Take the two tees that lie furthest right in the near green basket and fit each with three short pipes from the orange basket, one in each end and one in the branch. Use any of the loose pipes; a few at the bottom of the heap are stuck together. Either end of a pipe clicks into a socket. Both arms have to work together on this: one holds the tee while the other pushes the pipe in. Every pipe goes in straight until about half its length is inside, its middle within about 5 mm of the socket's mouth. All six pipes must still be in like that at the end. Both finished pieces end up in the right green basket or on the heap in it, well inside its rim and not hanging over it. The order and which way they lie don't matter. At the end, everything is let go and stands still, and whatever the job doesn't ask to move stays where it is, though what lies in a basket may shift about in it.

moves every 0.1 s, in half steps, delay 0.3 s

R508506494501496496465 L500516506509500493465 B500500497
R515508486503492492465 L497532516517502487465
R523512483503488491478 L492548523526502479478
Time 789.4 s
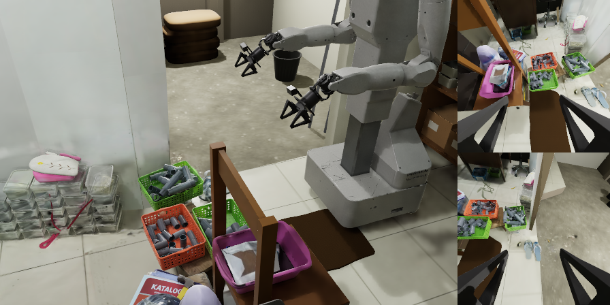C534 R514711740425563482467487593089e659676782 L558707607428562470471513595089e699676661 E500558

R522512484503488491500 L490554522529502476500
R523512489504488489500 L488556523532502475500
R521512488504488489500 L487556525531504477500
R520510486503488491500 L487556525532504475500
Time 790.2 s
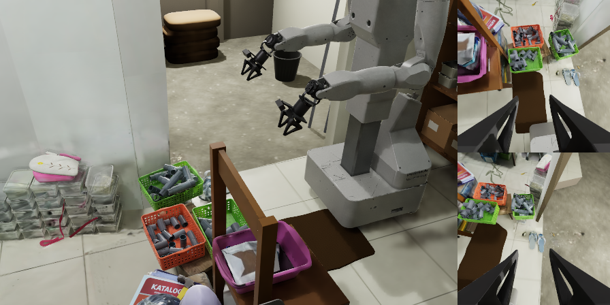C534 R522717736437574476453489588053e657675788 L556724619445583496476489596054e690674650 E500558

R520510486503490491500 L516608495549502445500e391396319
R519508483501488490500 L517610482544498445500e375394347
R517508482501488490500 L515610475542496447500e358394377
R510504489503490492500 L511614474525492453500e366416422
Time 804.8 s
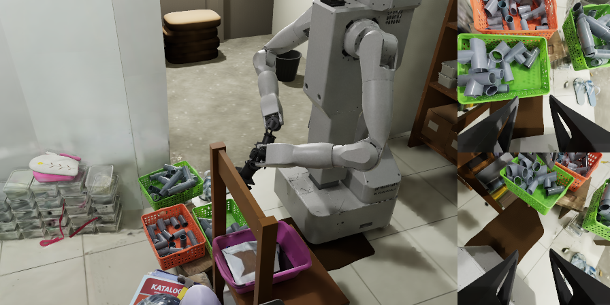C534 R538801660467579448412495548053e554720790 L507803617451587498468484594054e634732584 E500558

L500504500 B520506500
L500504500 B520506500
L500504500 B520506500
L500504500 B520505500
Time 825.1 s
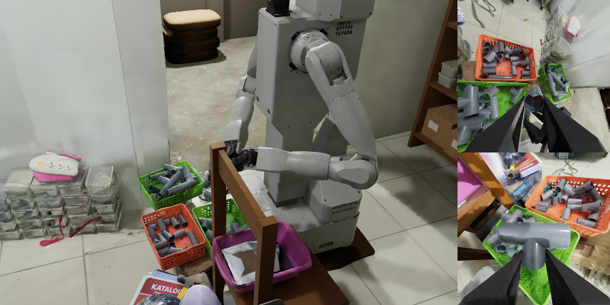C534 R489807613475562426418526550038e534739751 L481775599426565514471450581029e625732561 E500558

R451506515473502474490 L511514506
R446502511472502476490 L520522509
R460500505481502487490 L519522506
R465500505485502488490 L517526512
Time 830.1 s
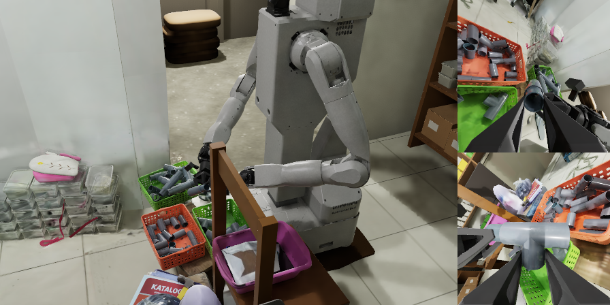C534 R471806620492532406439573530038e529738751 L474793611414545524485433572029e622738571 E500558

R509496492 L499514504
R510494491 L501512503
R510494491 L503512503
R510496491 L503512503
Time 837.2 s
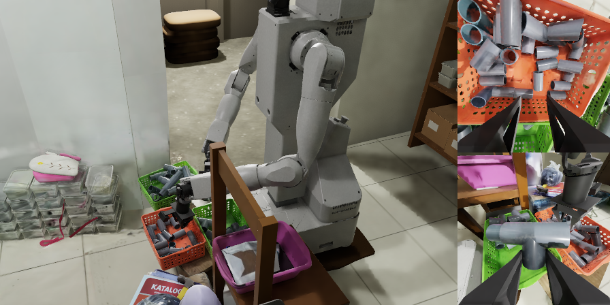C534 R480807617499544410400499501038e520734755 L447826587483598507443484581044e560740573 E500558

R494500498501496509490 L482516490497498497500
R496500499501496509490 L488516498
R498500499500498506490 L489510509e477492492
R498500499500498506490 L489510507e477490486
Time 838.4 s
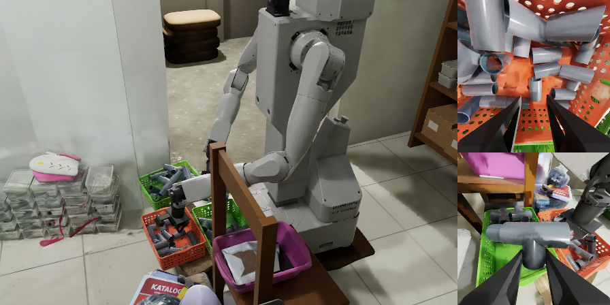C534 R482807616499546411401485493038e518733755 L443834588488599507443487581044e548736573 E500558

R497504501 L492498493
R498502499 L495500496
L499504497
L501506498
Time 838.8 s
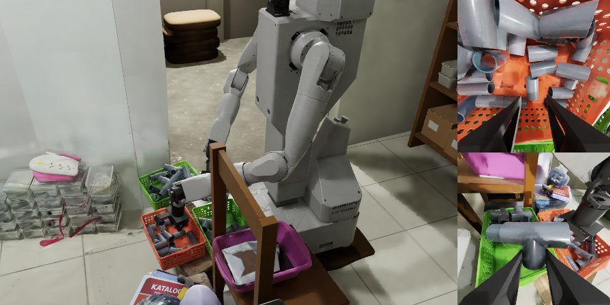C534 R482807617499546411401484493038e518733755 L443834590487599508443487581044e548736573 E500558

R500504500 L501504498
R500504500 L501504498
R500504500 L501504498
R500504500 L500504500
R500504500 L500504500
R500504500 L500504500
R498504499 L500504500
R500504500 L498512499
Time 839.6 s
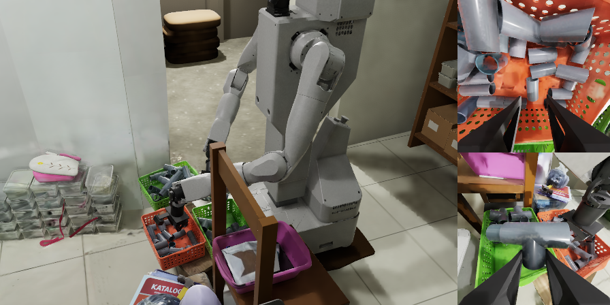C534 R481807616499546411402484493038e518733755 L442834589487599507443487581044e547736573 E500558

R500504500 L496520499496500499500
R500504500 L494528500494498498500
R500504500 L490532505494498498500
R500504500 L488530517
R500504500 L488528517498500499500
R500504500 L492526510
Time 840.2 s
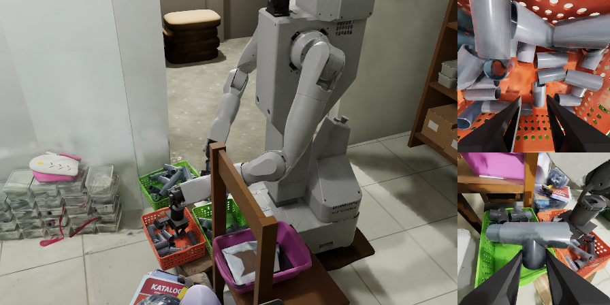C534 R481807616499546411402484493038e518733755 L443838585488599504441490580044e546735574 E500558

R500504500 L494526506
R500504500 L496524507
R500504500 L496524507
R500506500 L495522509
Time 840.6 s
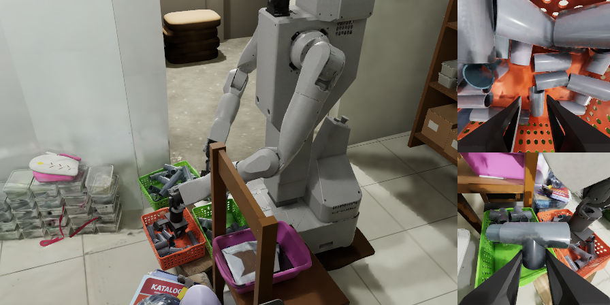C534 R481807616499546411402484493038e518733755 L441843587489599502441491580044e541734578 E500558

R500504500 L494522511
R500504500 L494516511
R500504500 L495512509
R500504500 L498508506
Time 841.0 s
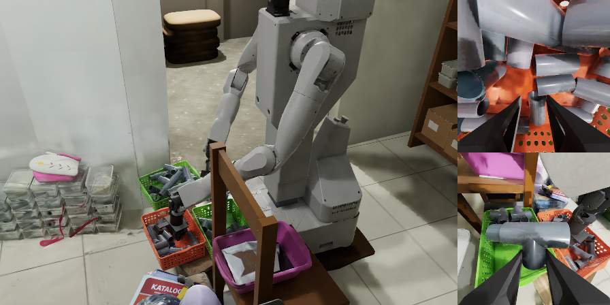C534 R481807616499546411402484493038e518733755 L441847587489599502441491580044e538734581 E500558

R500504500 L499506504
R500504500 L499504504500500500460
R500504500 L499504504500500500460
R500504500 L499504504500500500470
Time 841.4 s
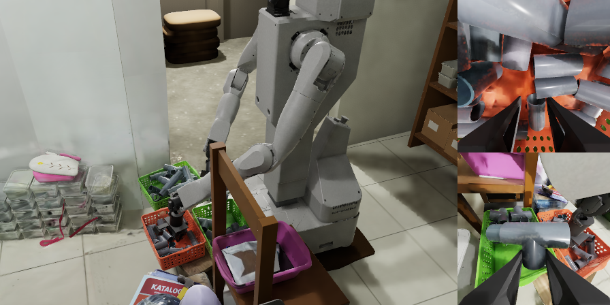C534 R481807616499546411402484493038e518733755 L441848587489599502441491580044e536733583 E500558

R500504500 L498504506500500500470
R500506500 L499504504500500500470
R500504500 L499496504e507504486
R500504500 L501488503
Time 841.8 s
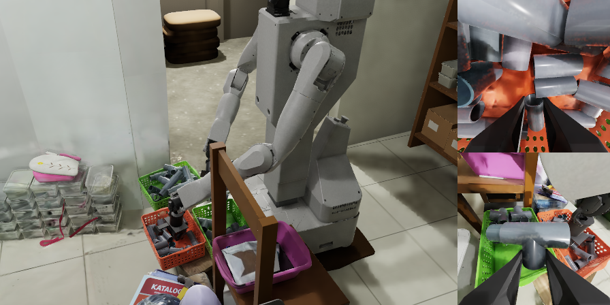C534 R481807616499546411402484493038e518733755 L441848587489599502441491580030e537733582 E500558

R500504500 L503468499501502503490
R500504500 L503454491
R500504500 L503436484502506505490
R500504500 L506426489506510508490
R500504500 L503410492508516513490
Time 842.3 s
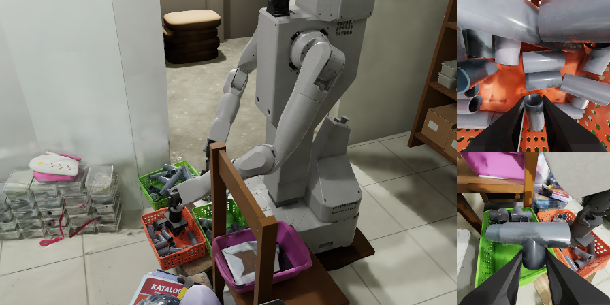C534 R481807616499546411402484493038e518733755 L439843590487599502442490581030e539733579 E500558

R500504500 L496398492509520518490
R500504500 L499394502509524522490
R500504500 L503398510509526524490
R500504500 L521414526509528524490
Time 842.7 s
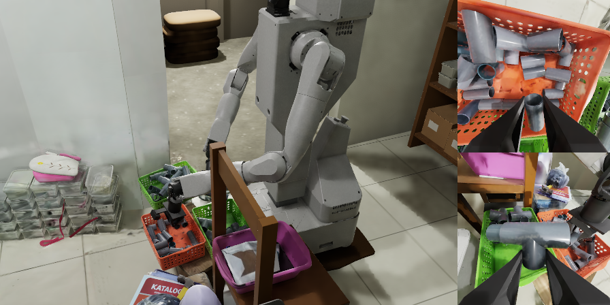C534 R481807616499546411402484493038e518733755 L438826590480598508450483585030e548734568 E500558

R500504500 L533424541509528522490
R500504500 L553440562510528520490e553482438
R500506500 L562452572509526522490e553484444
R500506500 L555466555507520517490
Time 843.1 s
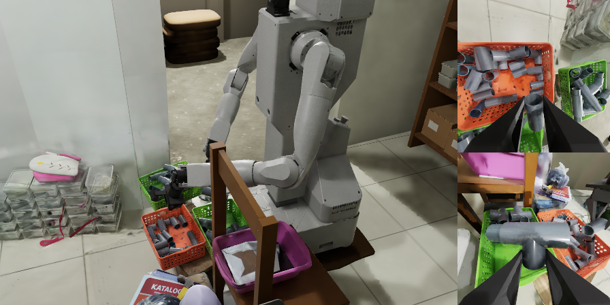C534 R481807616499546411402484493038e518733755 L437805595465592520469469590030e557731555 E500558

R500504500 L541478529502512511490
R500504500 L533490520502508507490
R500504500 L525494515502506505490
R500504500 L526500511501504503490
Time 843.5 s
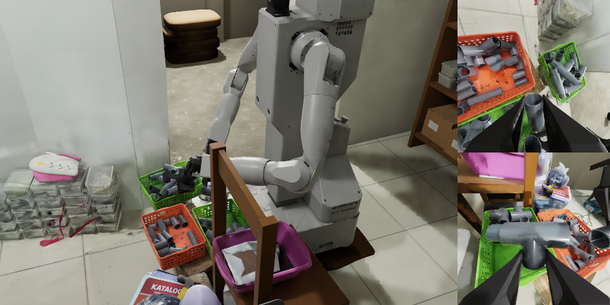C534 R481807616499546411402484493038e518733755 L447795609458585532490460591030e566728546 E500558

R500504500 L526504509501504503490e513494481
R500504500 L525504507e511492480
R500504500 L521506501499502502490
R500504500 L508498496
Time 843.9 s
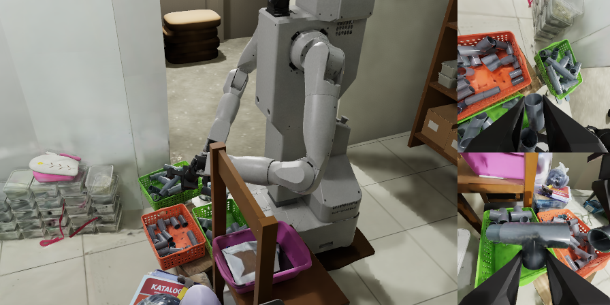C534 R481807617499546411402484493038e518733755 L451792612456583535494459591030e569727544 E500558

R500504500 L510502497
R500504500 L516508497
R500504500 L519512494
R500504500 L515512493
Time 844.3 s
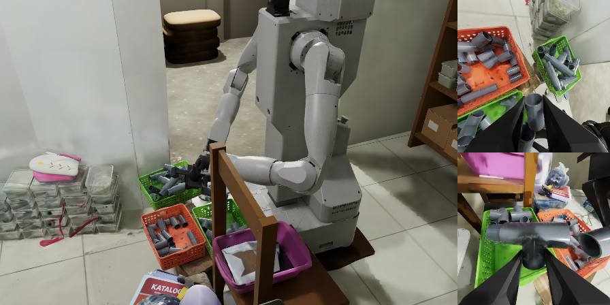C534 R481807617499546411402484493038e518733755 L454792614456582536496458591030e571726542 E500558

R500504500 L508508494
R500504500 L505506498
R500504500 L504504499
R500504500 L504506499
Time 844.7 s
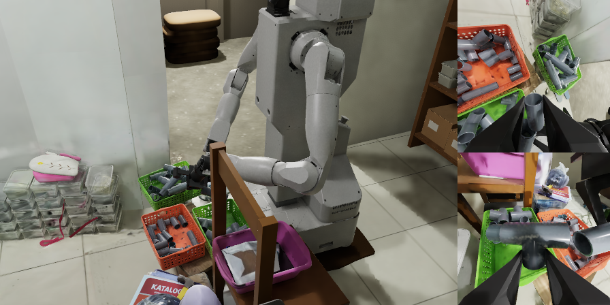C534 R481807617499546411402484493038e518733755 L456793613456582535496459591030e573726541 E500558

R500504500 L503506497
R500504500 L503506497
R500504500 L503506499
R500504500 L501506498
R500504500
R500504500
R500504500
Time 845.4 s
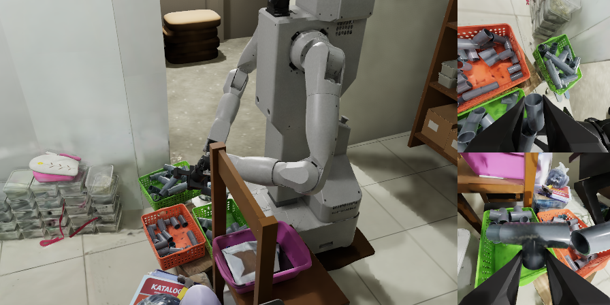C534 R481807617499546411402484493038e518733755 L457793613456582535496459591030e573726541 E500558

R500504500
R500504500
R500504500
R500504500
L504506501497508501490
R500504500 L506510502495514502490
R500506500 L511514498495514502490
R500504500 L510512495497510503490
R500504500 L511510487497506501490
R499504502 L513508481
R498504499 L512506479
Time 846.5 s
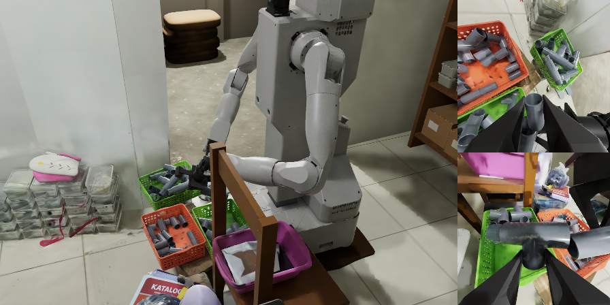C534 R481807617499546411402484493038e518733755 L459794615457582538504460592030e573725540 E500558

R500504500 L508504475
R500504500 L506502483498502499490
R498504499 L505504485496504499490
R499506502 L506508496494512498490e482486483
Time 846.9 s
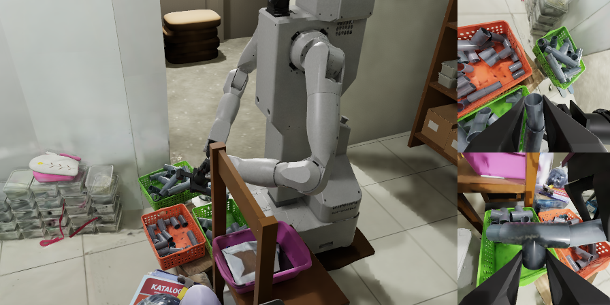C534 R482807616499546411402484492038e518733755 L460795611457582538506461592030e574723538 E500558

R498504499 L503506503492518497490e472484484
R497504501 L497502508490522499490
L496502511490524499490
L504506512492522499490
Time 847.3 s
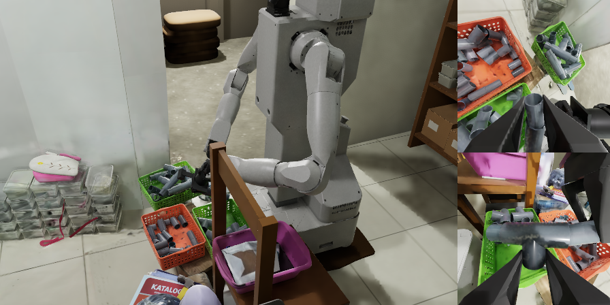C534 R483807616500546411402484492038e518733755 L463796611461583539511462592030e573721536 E500558

R500504500 L512510508492518497490
R500504500 L522512503496510499490e488482481
R500504500 L525514500e494480479
L518508496
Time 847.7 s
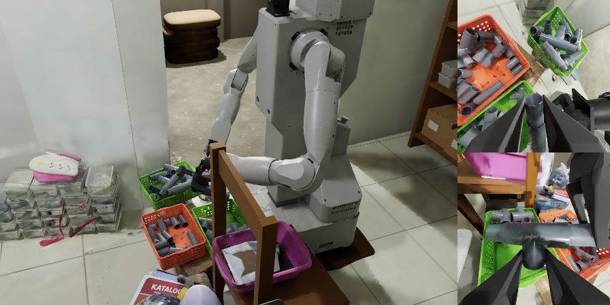C534 R483807616500546411402484492038e518733755 L464796613467586540525467591030e569718534 E500558

L515504493
R498504499 L516508495
R498504499 L514508496
R498504499 L513510498e495492490
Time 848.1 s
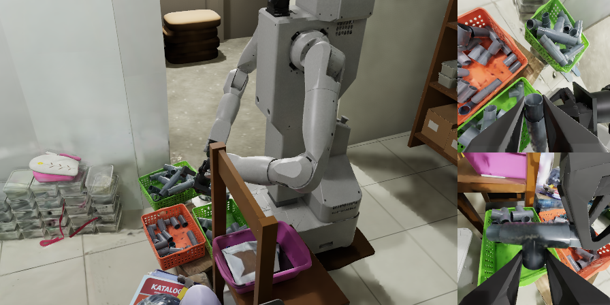C534 R483807616500547412402484492038e518733755 L467798613468586540527468591030e568716532 E500558

L511512499e492494493
R496502499 L511510498
R494502500 L508508496
R497504501 L503508499
